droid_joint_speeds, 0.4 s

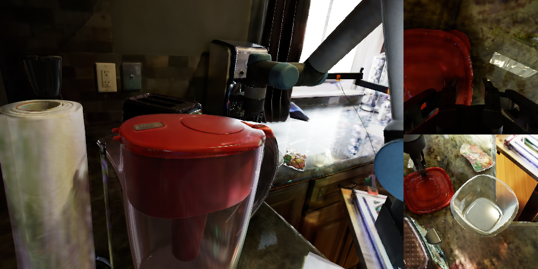R joints -226 -67 115 -138 -90 -23, 462 -286 30, -1 0 -100, -39 -92 0, 34. Camera 358 587 370, 30 -88 -37, -94 -34 6

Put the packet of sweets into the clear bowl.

[0.00, -0.08, -0.04, 0.14, 0.00, 0.00, 0.00]
